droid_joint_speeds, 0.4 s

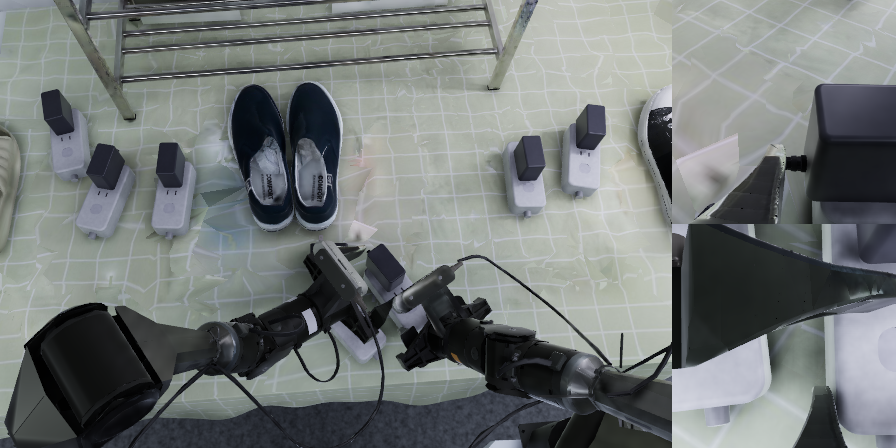R joints 48 74 -18 -42 12 58, 180 -140 29, 40 25 -88, 51 -86 -1, 51. L joints -55 110 -38 2 -46 -1, 248 -79 56, 48 -77 -42, -85 -53 -1, 84. Camera -3 -6 854, 39 -2 -92, -7 -100 0

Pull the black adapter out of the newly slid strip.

[0.00, 0.00, 0.00, 0.00, 0.00, 0.00, 0.52, 0.02, 0.01, -0.01, 0.04, 0.01, -0.04, 0.17]
